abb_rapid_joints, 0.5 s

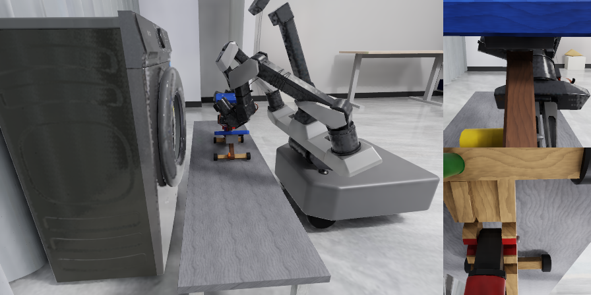R joints 11 117 -19 -49 48 112, 236 -150 413, 6 82 -57, -100 8 1, 0. L joints -44 134 -56 -59 -44 37, 268 -99 457, -7 -97 -24, -100 7 1, 19. Camera 451 1023 770, -12 -92 -37, -99 13 -1
T_ROB_R: MoveAbsJ [11.3,117.1,-19.3,-48.9,48.3,112.4], vmax, fine, tool0;
T_ROB_R: g_MoveTo 0.0;
T_ROB_L: MoveAbsJ [-43.7,133.7,-56.2,-59.4,-43.6,36.8], vmax, fine, tool0;
T_ROB_L: g_MoveTo 19.1;

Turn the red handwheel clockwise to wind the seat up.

T_ROB_R: MoveAbsJ [4.3,115.4,-20.1,-39.5,52.8,102.9], vmax, fine, tool0;
T_ROB_L: MoveAbsJ [-43.6,133.8,-56.1,-60.0,-43.6,36.4], vmax, fine, tool0;
T_ROB_L: g_MoveTo 0.0;
